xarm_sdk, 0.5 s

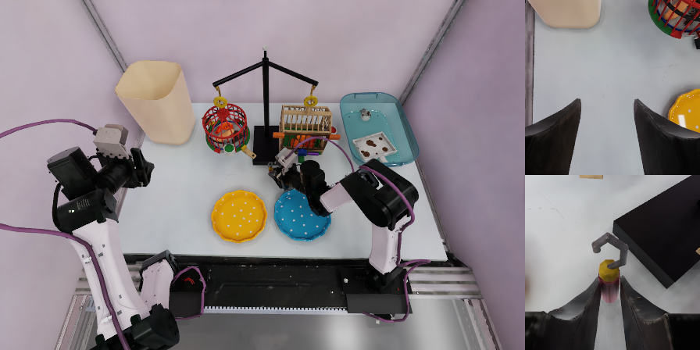R 359 1 62, 63 75 -22, 77 -63 6, 16. L 248 355 286, 90 -11 -42, -12 -99 0, 48. Camera -123 9 849, 51 3 -86, 1 -100 -3
right.set_servo_cartesian([358.9, 1.5, 62.3, 164.1, -76.7, 66.3])
right.set_gripper_position(162)
left.set_servo_cartesian([248.3, 354.8, 285.7, -179.4, -65.1, -7.3])
left.set_gripper_position(478)

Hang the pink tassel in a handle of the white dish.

right.set_servo_cartesian([379.8, 34.6, 81.7, 154.7, -85.0, 74.3])
right.set_gripper_position(0)
left.set_servo_cartesian([248.3, 354.7, 285.8, -179.2, -65.1, -7.5])
left.set_gripper_position(486)
